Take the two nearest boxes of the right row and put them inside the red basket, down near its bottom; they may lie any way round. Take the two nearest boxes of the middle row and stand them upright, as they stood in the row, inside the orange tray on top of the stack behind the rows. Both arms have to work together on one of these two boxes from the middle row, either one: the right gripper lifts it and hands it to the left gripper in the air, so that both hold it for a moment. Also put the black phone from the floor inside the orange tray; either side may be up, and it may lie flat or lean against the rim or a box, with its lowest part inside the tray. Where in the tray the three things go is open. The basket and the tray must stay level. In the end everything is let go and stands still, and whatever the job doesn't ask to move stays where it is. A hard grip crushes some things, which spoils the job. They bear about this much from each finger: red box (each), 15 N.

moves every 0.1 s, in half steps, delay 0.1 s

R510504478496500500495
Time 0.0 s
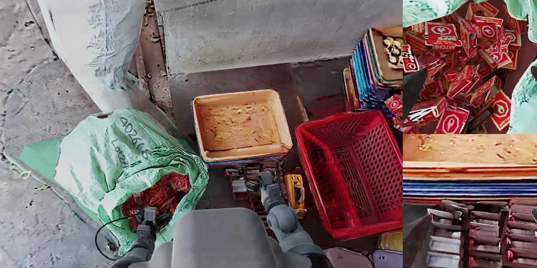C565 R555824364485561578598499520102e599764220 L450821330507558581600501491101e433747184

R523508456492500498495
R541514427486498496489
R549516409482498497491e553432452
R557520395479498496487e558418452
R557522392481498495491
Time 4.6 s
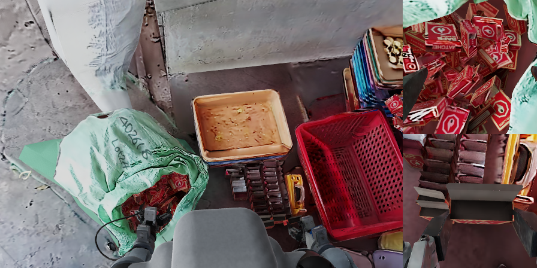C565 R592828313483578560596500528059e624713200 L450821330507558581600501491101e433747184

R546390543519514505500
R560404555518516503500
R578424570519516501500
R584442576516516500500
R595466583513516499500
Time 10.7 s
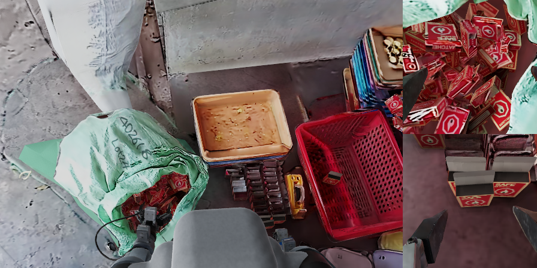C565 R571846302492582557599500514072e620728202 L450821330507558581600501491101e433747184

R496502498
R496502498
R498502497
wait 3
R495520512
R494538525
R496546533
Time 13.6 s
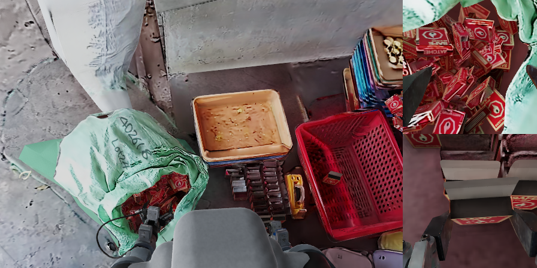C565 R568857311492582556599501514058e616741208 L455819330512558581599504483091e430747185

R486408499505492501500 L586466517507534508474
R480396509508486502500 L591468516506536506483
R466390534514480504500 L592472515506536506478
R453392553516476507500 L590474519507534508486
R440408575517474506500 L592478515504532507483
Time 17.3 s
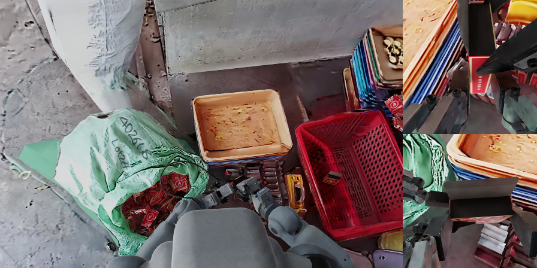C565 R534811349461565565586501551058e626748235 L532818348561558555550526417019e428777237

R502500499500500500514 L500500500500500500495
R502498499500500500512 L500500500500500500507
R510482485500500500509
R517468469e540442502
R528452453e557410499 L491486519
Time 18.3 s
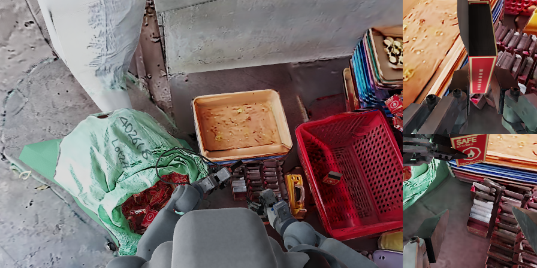C565 R549804333467568566590502543070e638722229 L529811365558558557558520421019e434780248

R583566432483524494495 L485504632490478492500
R583570435483526494495 L483510633490476492500
R580576439485526495495 L485524629489476490500
R577580441485526495500 L487536628488476491500e533484596
R573588443483526494500 L485552620489478493500e522478596
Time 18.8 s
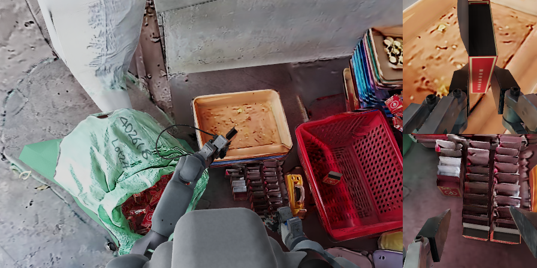C565 R569821318485577562598502522065e636715219 L527812398552557563574507433019e449781268

R568590446484524496500 L485560613490480494500
R552586467489518497500 L493566576491486496500
R540582481491514496500 L495564547495492499500e502482547
R518564499495508499500 L498556520e481486534
R505548509 L497548506
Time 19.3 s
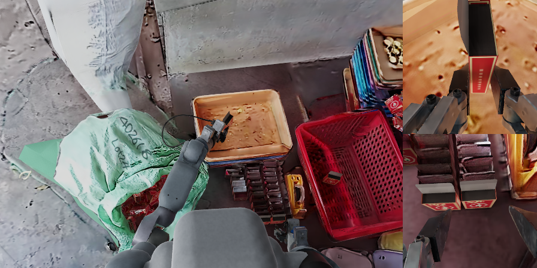C565 R583842309497584554600500505064e631722213 L526825419547559566582499443019e455776285

R501524509 L499538503
R501508502 L500536504
R498502501 L502520503e484492516
L500508500e479494512
L495502503
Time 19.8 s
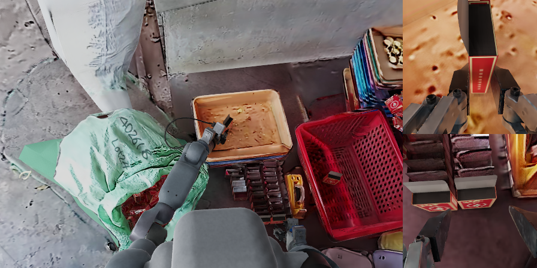C565 R583846310498584554600500504064e629726214 L526833419546559566582499443019e453774288

hold
hold
hold
hold
R501516509 L497500499500500500527
R499530519 L497498499500500500527
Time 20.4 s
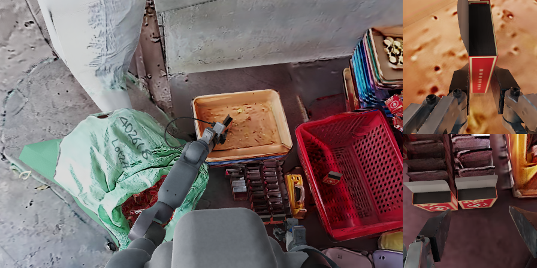C565 R583847311497584554600500504064e629727214 L526833420546559566582500443022e451774289

R500534523 L489484485500500500520
R500532523 L481470472500500500506e446502483
R500530521 L474460460e430502476
R501526518 L474454452
R500524516 L476438444
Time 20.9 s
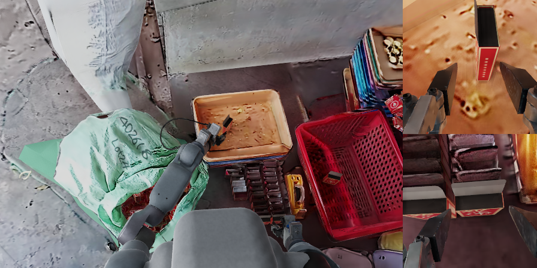C565 R583855315497584554600500504064e626735216 L520827415545560566583500444045e441774285

R500524516 L470430441
R500522516 L460416440e425494458
R501520513 L461408437e420488463
R501512509502498499495 L465412440
R501506506502498499495 L472418440
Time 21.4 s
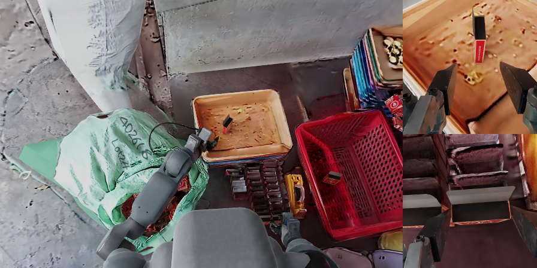C565 R582860319497584554600500505063e624741218 L510809400545560566583499444045e425773276

R501502502500500500494 L475440457
R501500502500500500494 L489452469
R501500502500500500494 L499478482e471478506
R501500502500500500494 L500492496
R501500502500500500495 L502498496
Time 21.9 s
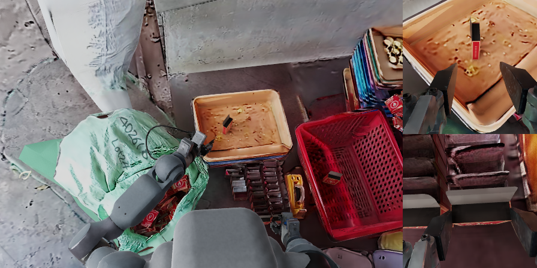C565 R582861319497584554600500505058e624741218 L505798392546559566582500443045e407764277

R501500502500500500495
R500500500500500500507
hold
hold
R500476496
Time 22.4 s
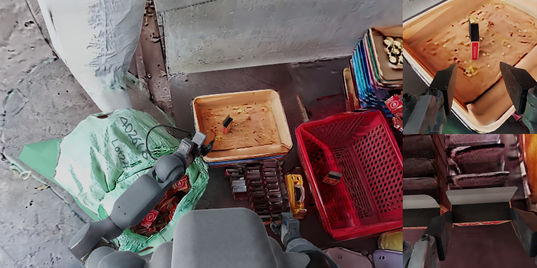C565 R582861319497584554600500505058e624740218 L506797392546559566582500443045e407764277

R499454491
R499432491
R501424490
R506408494501502502500
R512396500
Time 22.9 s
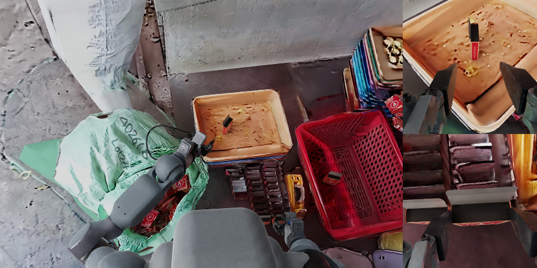C565 R583847317497584553600500504058e629731216 L506797392546559566582500443045e407764277

R519380512502504499500
R524370516502506499500e515418477
R530368524504506500500e503420466
R542372529506506499500
R565390540512506497500
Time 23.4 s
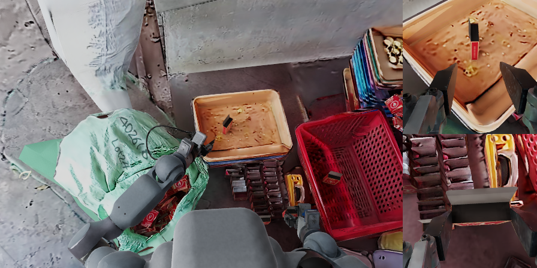C565 R590818320500584554600501499058e633712212 L506797392546559566582500443045e407764277

R585406550517508497500
R606436554520510495500
R616456559525508495500
R625482559525508495500
R628496559523510496500
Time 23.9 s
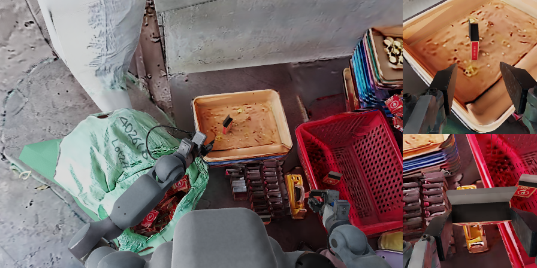C565 R612800334504573568600501493058e628706204 L506797392546559566582500443045e407764277

R625516559519510496500
R622530561516510495500
R609560552504510500500
R596582545496508500500
R574602535484508500500e534544582
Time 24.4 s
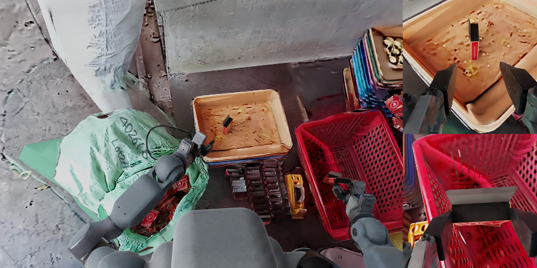C565 R641808348511565576599501485058e633714213 L506797392546559566582500443045e407764277

R555618523474508504500e529544589
R542624520471508506500
R539624519470508504500
R530614515476504503500
R523602515482504501500
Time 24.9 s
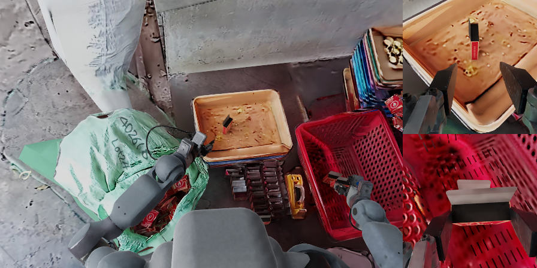C565 R652838354512580558598501479058e639724235 L506797392546559566582500443045e407764277

R515584510489504502500
R506568510
R506554506
R502546503
R502526503500500500514
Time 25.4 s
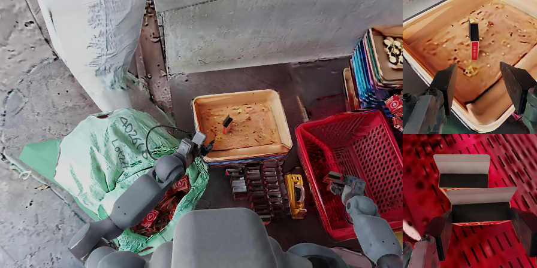C565 R655857356512584553597500477058e636738244 L506797392546559566582500443045e407764277

R501512502500500500513
R503502501501500497510
hold
R496502498
R495502499
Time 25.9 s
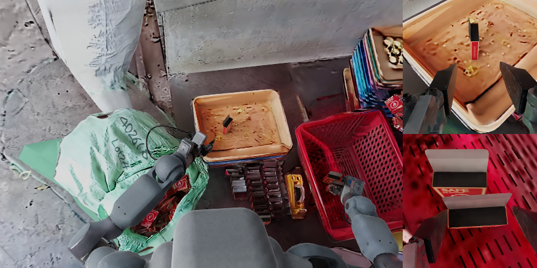C565 R655859356513584553597499477070e634740245 L506797392546559566582500443045e407764277

R496502498
hold
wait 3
R497478488
R493458476
R492430467
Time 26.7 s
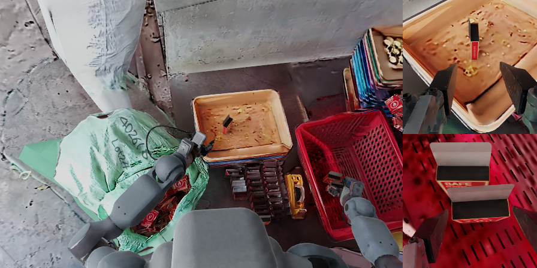C565 R654857354513584552597499477070e635737243 L506797392546559566582500443045e407764277

R488416463504500500500
R480404458517500497500
R473400453525502495500
R464400442528506493500
R459396443533508492500
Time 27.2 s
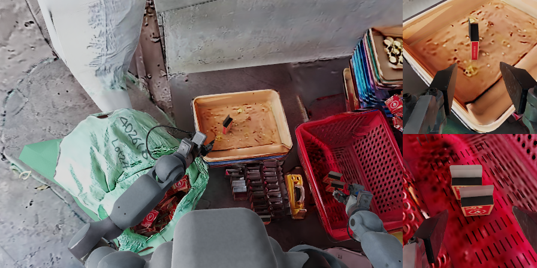C565 R651834344517575563597499474070e638719227 L506797392546559566582500443045e407764277

R446418425525510495500e440474378
R439436413515512498500e434472388
R430456404506510503500
R429468403499510503500
R429484398493510504496
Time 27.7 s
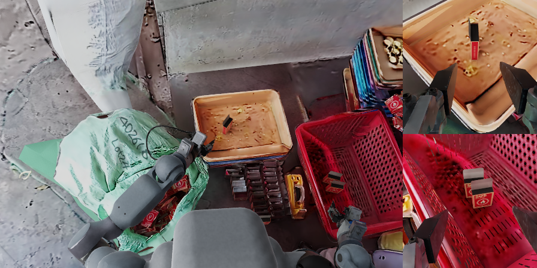C565 R638817323527564572594500465070e625710200 L506797392546559566582500443045e407764277

R424492398490508506500
R427502395488508507500
R427508395486510508500e446458451
R428520396484510509500e447468457
R429528398483510510500
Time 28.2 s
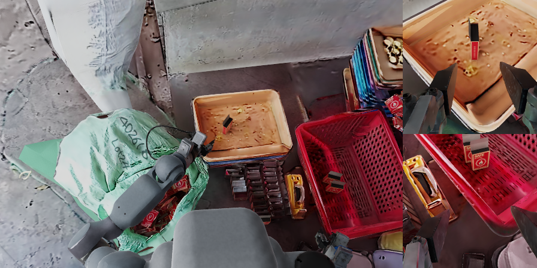C565 R620817296530572563590500457067e613699187 L506797392546559566582500443045e407764277

R434550404479512512500
R438568411478512513500
R451590432476510514500
R463608445474510515500
R477610469479506512500
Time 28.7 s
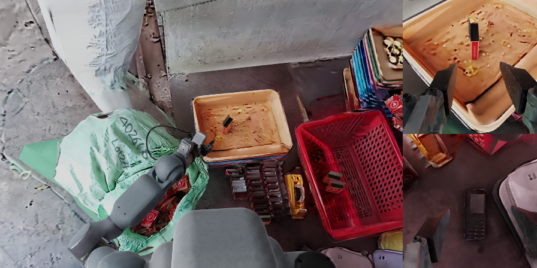C565 R606831275527584546586501449067e607700183 L506797392546559566582500443045e407764277

R486606480484504509500e487590510
R500582496493504504500e484572509
R506560506
R504530507
R501510502
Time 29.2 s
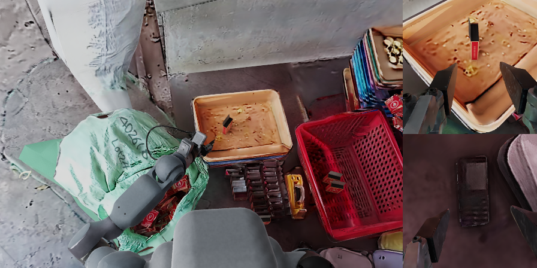C565 R603854271523591536584500445067e605719186 L506797392546559566582500443045e407764277

hold
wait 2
R503524510
R508546521
R512562528500502500500
R513570530500504500500
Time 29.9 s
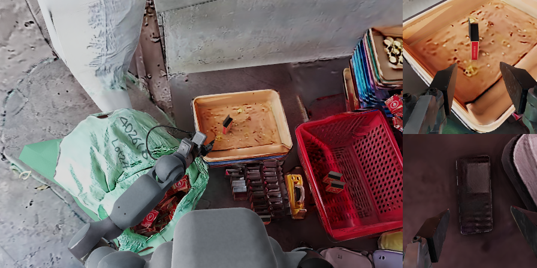C565 R604859273523591536584501445067e605724187 L506797392546559566582500443045e407764277

R512560525
R514548520
R512538512
R508534509
R504522507497500499494
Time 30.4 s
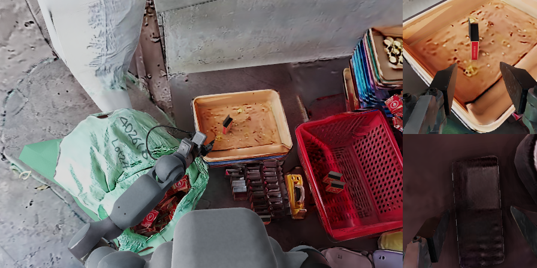C565 R607873280523591535583501444067e603737193 L506797392546559566582500443045e407764277

R502510503497500499494
R501502502500500500489
R502502499500500500489
R501502497500500500489
R500500500500500500489
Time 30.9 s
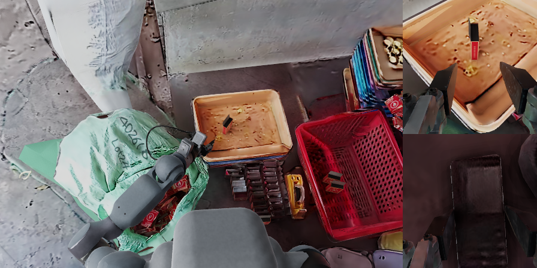C565 R608875280524591535583500444054e603739195 L506797392546559566582500443045e407764277

R502500499500500500489
R502500499500500500494
R501476502500500500494
R500454504500500500494
R499432514502500499504
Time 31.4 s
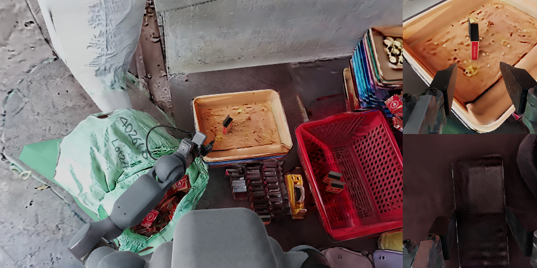C565 R607873280524591534582500443052e603737194 L506797392546559566582500443045e407764277

R499422522
R489414548510496497500
R484408572515494494500
R478406592518494492500
R475406603521494488500
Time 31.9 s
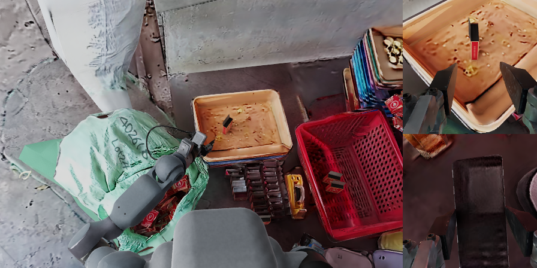C565 R605853289526588540583500445052e605731191 L506797392546559566582500443045e407764277

R471408608522494490500
R467410605521494492500
R469414609518492492500e489544520
R466418613517492493500e488558530
R468426619515494494500
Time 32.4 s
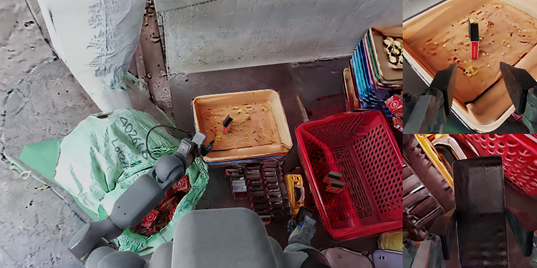C565 R600832315532578554586499450052e604739196 L506797392546559566582500443045e407764277

R467432621511494496500
R466440627506494499500
R464446632504494502500
R464456637500494504500
R468466635497494502500e507576649
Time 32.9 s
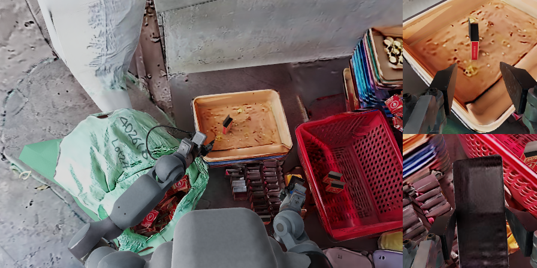C565 R591819344530576558589499454052e602759216 L506797392546559566582500443045e407764277

R469474637493494504500e510560668
R472480637489492504500
R473488639488494507500
R470492638486496508500e529490687
R478496636486496504500e530466682
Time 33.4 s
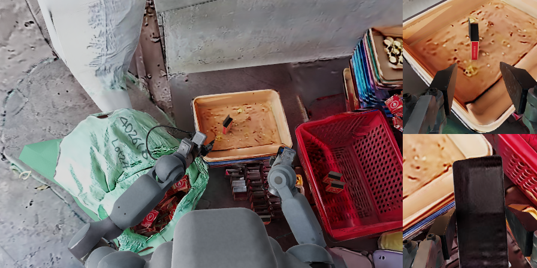C565 R582816376521584550591501460052e601772256 L506797392546559566582500443045e407764277

R479498638488494503500
R478508632488494503500
R478512632489496504500e495436649
R476528625492496502500e482438631
R486538622496496498500
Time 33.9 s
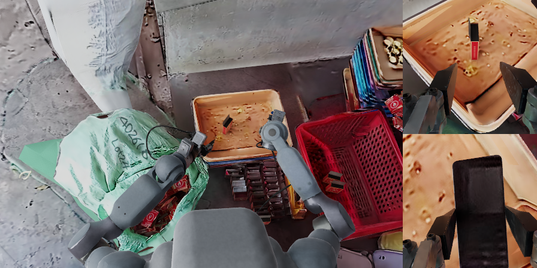C565 R573819409514590541594502465052e602762295 L506797392546559566582500443045e407764277

R487558593
R489566569497498499500e465462567
R504562535e489466544
R514550515
R508542505
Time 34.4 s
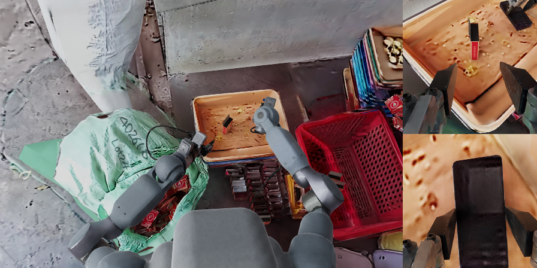C565 R570833428513591540594501467052e594753314 L506797392546559566582500443045e407764277

R504536502
R502520503499500498516e509480516
R504508502499500498516e515474517
R506496506501498497512
R508498502
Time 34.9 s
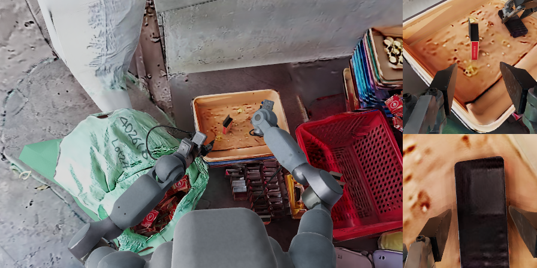C565 R569839428513591539594500467063e594750316 L506797392546559566582500443045e407764277

hold
hold
hold
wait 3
R497476490
R493452481
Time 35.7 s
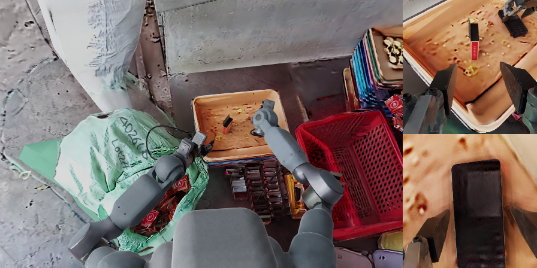C565 R571838428514591539594500467067e596749316 L506797392546559566582500443045e407764277

R484428470503498501500
R478416459505498501500e560480476
R480424431513494499500e583478451
R486434409519488493500
R480464379516486495500
